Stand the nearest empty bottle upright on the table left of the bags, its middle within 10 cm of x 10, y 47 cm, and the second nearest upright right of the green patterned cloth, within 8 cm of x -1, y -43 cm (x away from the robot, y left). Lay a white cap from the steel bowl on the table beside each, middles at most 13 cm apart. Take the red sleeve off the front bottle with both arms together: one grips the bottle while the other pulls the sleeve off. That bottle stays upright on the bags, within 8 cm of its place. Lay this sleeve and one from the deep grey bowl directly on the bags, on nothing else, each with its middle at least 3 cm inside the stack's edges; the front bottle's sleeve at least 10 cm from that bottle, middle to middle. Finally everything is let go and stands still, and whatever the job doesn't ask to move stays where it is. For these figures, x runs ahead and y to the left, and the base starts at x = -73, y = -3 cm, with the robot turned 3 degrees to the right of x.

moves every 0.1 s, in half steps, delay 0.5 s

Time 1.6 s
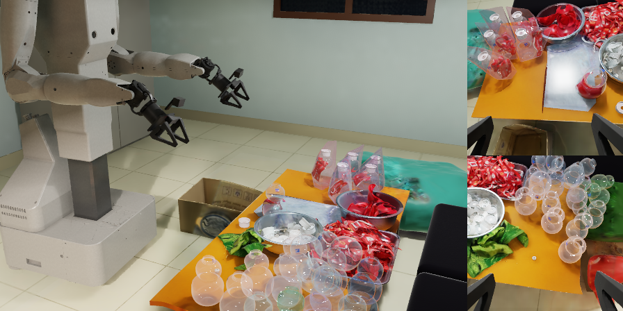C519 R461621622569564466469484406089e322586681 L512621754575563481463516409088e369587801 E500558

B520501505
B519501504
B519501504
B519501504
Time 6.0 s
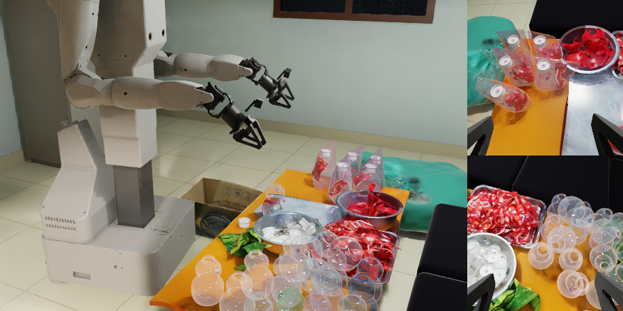C519 R524621618572564474479484403089e379586661 L561621754577563489473516405088e413587786 E500558

B520501505
B520501505
B520501505
B520501504
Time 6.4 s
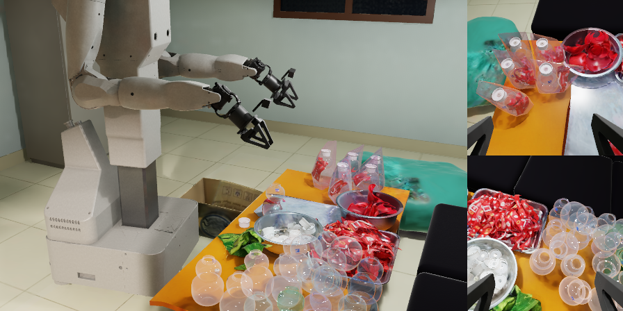C519 R529621618573564475481484403089e385586660 L565621755577563490474516405088e417587785 E500558

B520501504
B520501504
B520501505
B520501505
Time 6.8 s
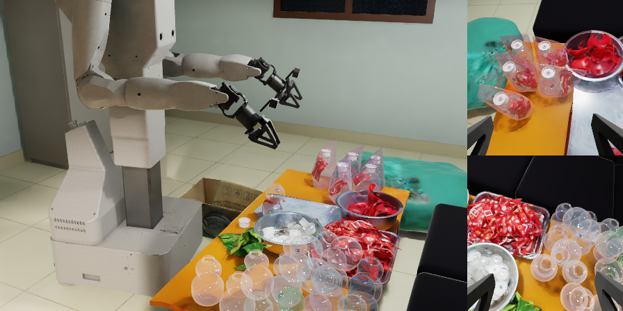C519 R535621618573564476481484403089e390586658 L569621755577563491475516405088e421587784 E500558

B520501505
B520501505
B520501504
B520501504
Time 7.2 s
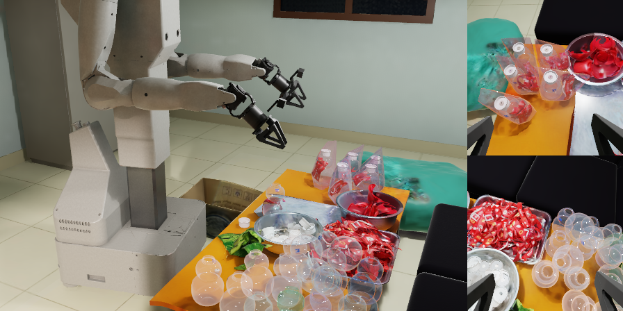C519 R541621618573564476482484403089e395586657 L574621756577563491476516404088e425587783 E500558

B520501505
B520501505
B520501505
B520501505
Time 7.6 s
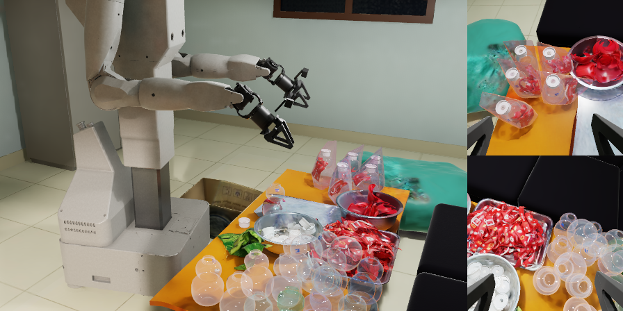C519 R547621619573564477483484403089e401586656 L578621756577563492477516404088e429587782 E500558

B520501504
B520501504
B520501504
B520501505
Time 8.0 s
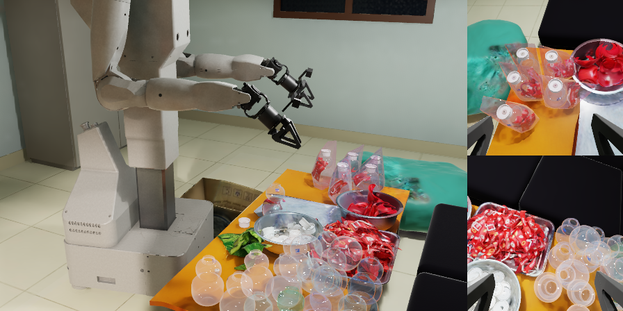C519 R552621619574564478484484402089e406586655 L583621757578563493478516404088e433587781 E500558

B520501505
B520501505
B520501504
B520501505
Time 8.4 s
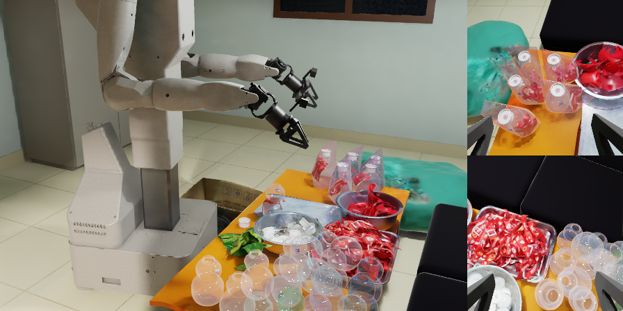C519 R558621619574564479485484402089e412586653 L587621757578563494479516404088e438587780 E500558

B520501505
B520501504
B520501504
B520501505
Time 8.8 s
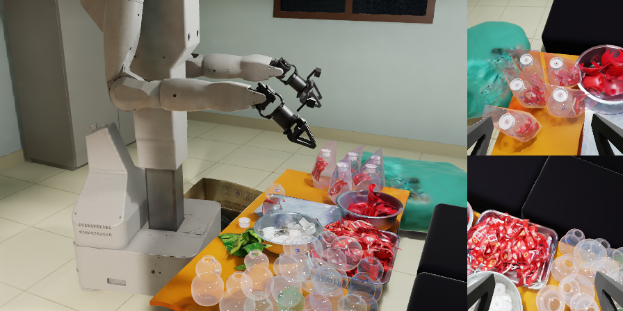C519 R564621619574564479486484402089e417586652 L591621758578563495480516403088e442587779 E500558

B520501505
B520501505
B520501505
B515501503
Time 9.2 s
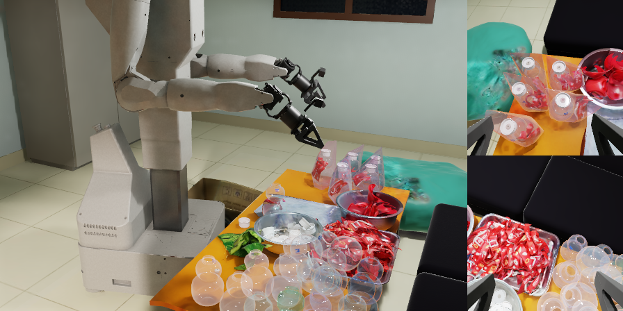C519 R570621620574564480487484402089e423586651 L596621759578563495481516403088e446587778 E500558

B510501501
B505502501
hold
hold
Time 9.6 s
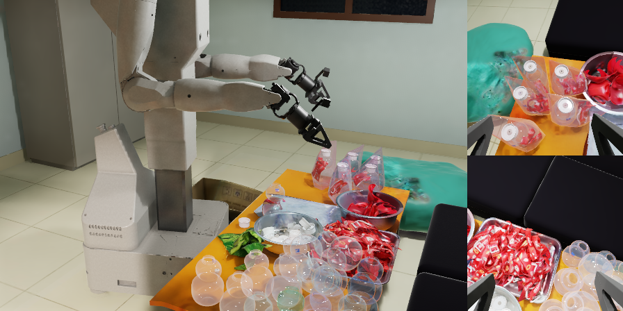C519 R575621620574564481488484402089e427586650 L600621759578563496482516403088e450587778 E500558

hold
R496508511498494502500 L492510499498506500500
R491516522497488507500 L484522499498512498500
R480530540492480511500 L468542501497524496492
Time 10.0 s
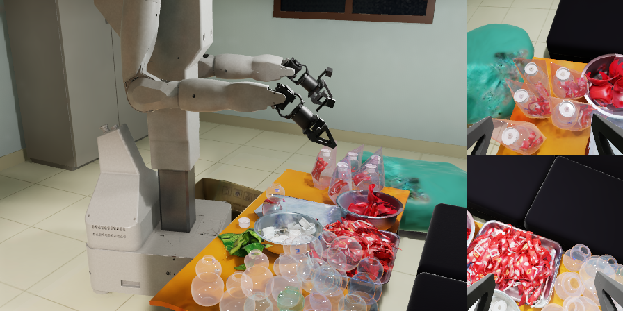C519 R578621620574564481489484402089e430586649 L602621760578563496482516403088e452587778 E500558

R474538549488474516500 L454560502496532499492
R479528532492482511500 L463548510500520502495
R480524528492482511500 L466546514500518500493
R478530536490476514500 L462550500495528497493
R481528535492478511500 L467540495496524499500
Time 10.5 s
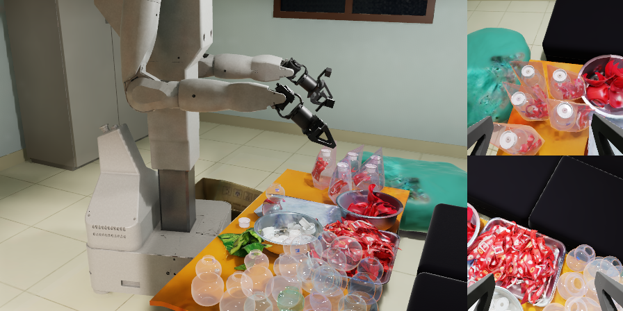C519 R577623625574566485496482402089e429586647 L600622758579560488474515405086e450586782 E500558

R481526531491480509500 L464548514500522500493
R478530538488476514500 L458556505496530499493
R483526533492478511500 L466544503496524499500
R483526533492478511500 L463548512498522498493
